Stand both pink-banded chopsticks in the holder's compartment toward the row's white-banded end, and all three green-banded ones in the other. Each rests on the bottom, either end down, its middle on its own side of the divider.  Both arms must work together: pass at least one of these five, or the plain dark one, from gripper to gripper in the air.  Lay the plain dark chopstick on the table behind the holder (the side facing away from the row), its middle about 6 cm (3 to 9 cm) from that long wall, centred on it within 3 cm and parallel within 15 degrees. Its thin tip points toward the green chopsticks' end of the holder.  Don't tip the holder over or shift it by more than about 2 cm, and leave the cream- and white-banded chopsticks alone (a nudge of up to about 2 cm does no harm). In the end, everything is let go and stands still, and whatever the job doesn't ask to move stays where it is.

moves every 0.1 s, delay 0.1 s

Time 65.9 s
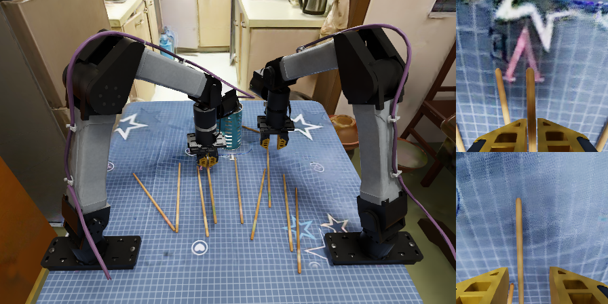C541 R535636414500600499600500495026 L485635396501600500599499514003

L497419519523512490498
L494423523523513491498
L494425528524513492498
L495423531525513491498
L497422533527514491498
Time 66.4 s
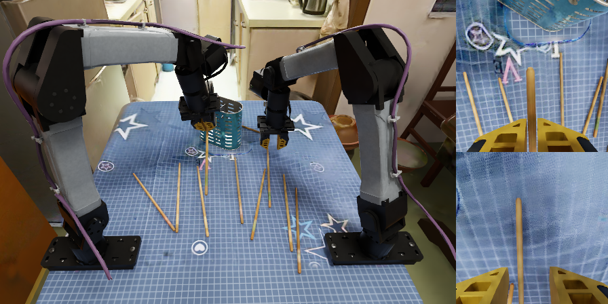C541 R535636414500600499600500495026 L486607403517596522599483497003

L498421534527514490498
L499421536527514489498
L502421538528515488498
L505422539528516486498
L508422539529517485498
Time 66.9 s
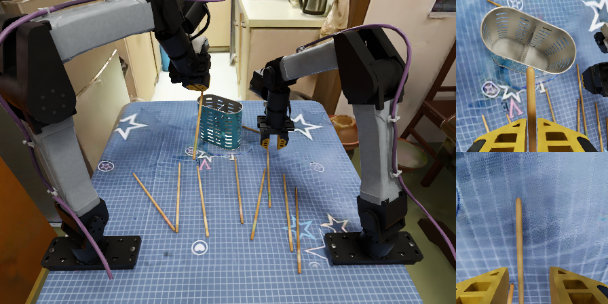C541 R535636414500600499600500495026 L483584417529586542595478479003

L511423541530517484498
L513426543530517484498
L515433545530518485498
L516439546530518485498
L516444545530518485498
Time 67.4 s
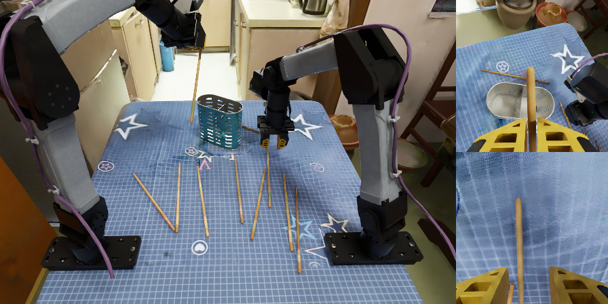C541 R535636414500600499600500495026 L483563432548567557587473458003

L515443543531518485498
L515443541533518484498
L515444538534518484498
L513452526529515487498
L513458523527514488498
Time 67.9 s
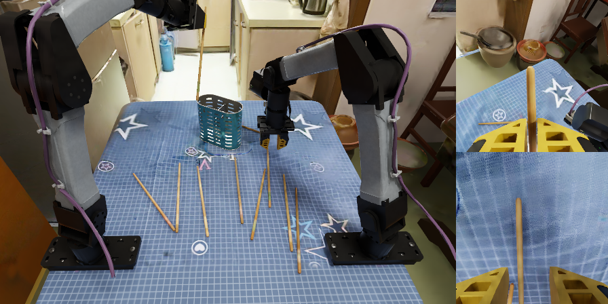C541 R535636414500600499600500495026 L484555448565545561575474439003

L512462521526512489498
L510467518523510490498
L507478514518508493498
L506485508514506495498
L505491506512504496498
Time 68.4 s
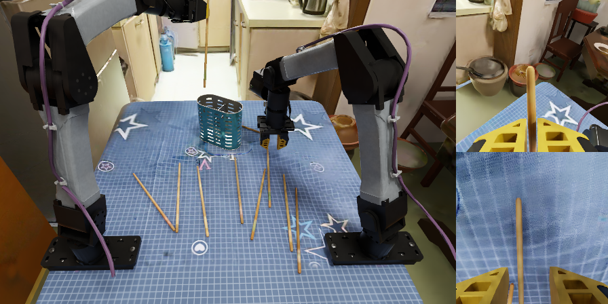C541 R535636414500600499600500495026 L486550455574529560567479428003

L504495505510503497498
L503496506509503497498
L503494506509502497498
L502494506509502497498
L502495505509502497498
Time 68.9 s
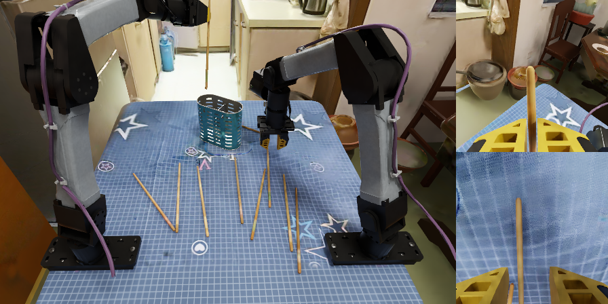C541 R535636414500600499600500495026 L487552456575528560565480427003

L502493504508502497498
L502490503508502497498
L502488503508502497498
L502488503508502497498
L502488502508502498498
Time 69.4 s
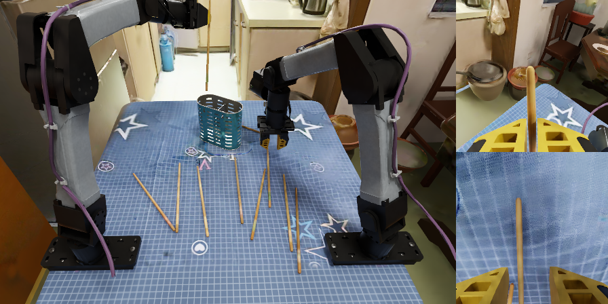C541 R535636414500600499600500495026 L487554457576527560565480427003

L502488502508502498498
L501488502508502498498
L501488502507502498498
L502488502507502497498
L502488502507502497498
L502488502507502497498
L502488502507501497498
L502487502508501497498
L501489502507501498498
L501490501506501498498
L501490501506501498498
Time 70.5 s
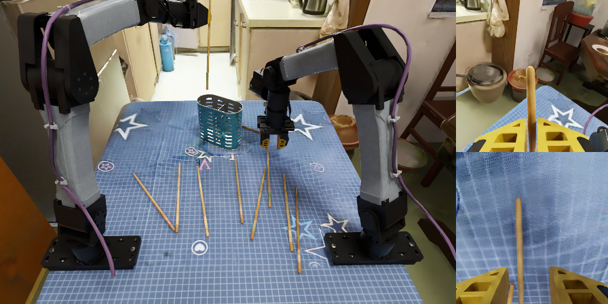C541 R535636414500600499600500495026 L487553457576526560565481426003

L501490501506501498498
L501490501506501498498
L501490501506501498498
L501490501506501498498
L501491501505501498498
L500492500504501499498
L500493500503500499498
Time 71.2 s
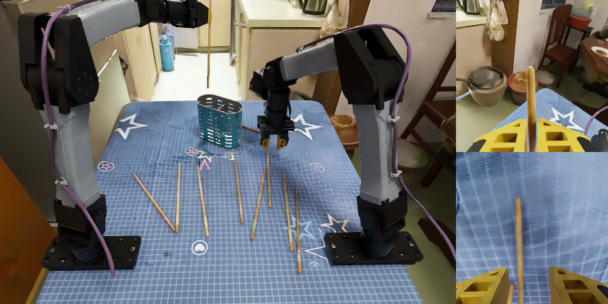C541 R535636413500600499600500495026 L488552458577523560564483425003

L500495500
L500496500
L500497499
L500497499
L499497499
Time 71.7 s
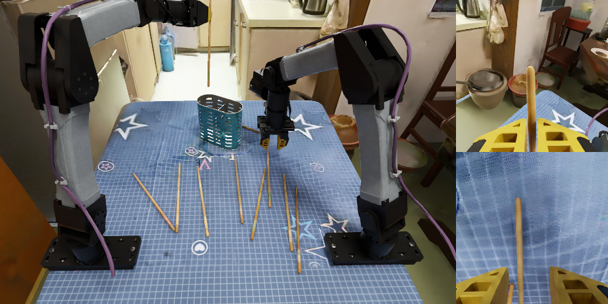C541 R535636413500600499600500495026 L488552458577522560564483425003

L499496499
L500496499
R499502501500500500505 L500496499
R498505503500500500505 L499496499
R497507504 L499496499
R496508505 L500496499
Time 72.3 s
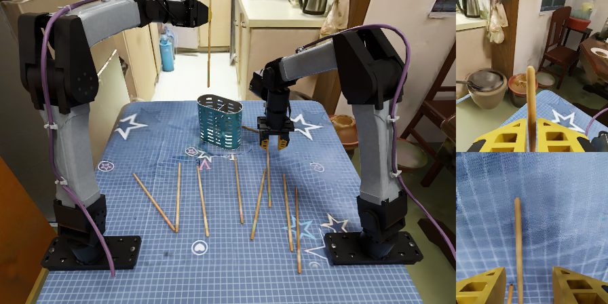C541 R535637413501600498600499495030 L488552458577522560564483425003

R494506508 L500496499
R494504509503501502500 L500496499
R493504510504501502500 L499496499
R493505510504501503500 L500496499
R494507510504501503500 L500496499
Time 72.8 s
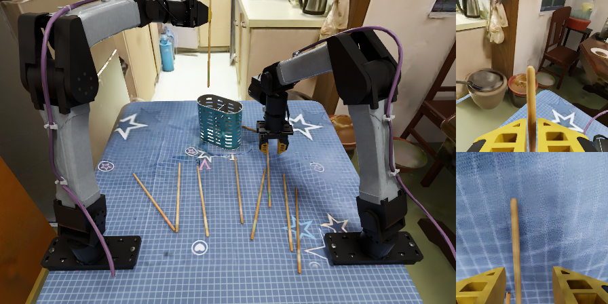C541 R535640413502600496600498495030 L488552458577522560564483425003

R495509509504501502500 L499496499
R495510508504501502500 L500496499
R495509508504501502500 L500496499
R495509509504500502500 L499496499
R495507509504500502500 L499496499
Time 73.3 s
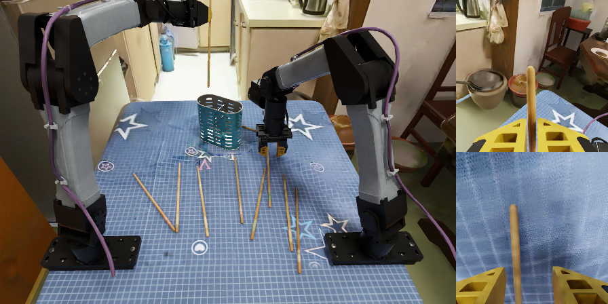C541 R534643413502600496600498494030 L488552458577522560564483425003

R495508509504500502500 L500496499
R495508508504500502500 L500496499
R495509509504500502500 L500496499
R496510508503500502500 L500496499
R500500500500500500500 L499496499
